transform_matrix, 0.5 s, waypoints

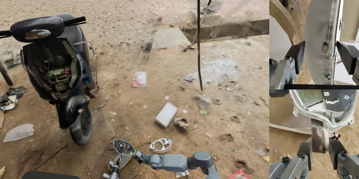R 419 118 92, 33 52 -79, 85 -52 1, 24. L 449 253 97, 93 -24 -29, 28 -7 96, 50. Camera 107 134 1439, 65 -2 -76, -3 -100 0
right matrix: 0.404 0.853 0.331 0.419 0.675 -0.522 0.522 0.118 0.617 0.013 -0.787 0.092; gripper: 0.024
left matrix: 0.249 0.277 0.928 0.449 0.969 -0.073 -0.238 0.253 0.002 0.958 -0.287 0.097; gripper: 0.050

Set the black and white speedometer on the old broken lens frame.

right matrix: 0.416 0.852 0.317 0.361 0.673 -0.523 0.523 0.138 0.611 -0.004 -0.791 0.091; gripper: 0.000
left matrix: 0.248 0.281 0.927 0.395 0.969 -0.072 -0.238 0.270 0.000 0.957 -0.290 0.095; gripper: 0.018
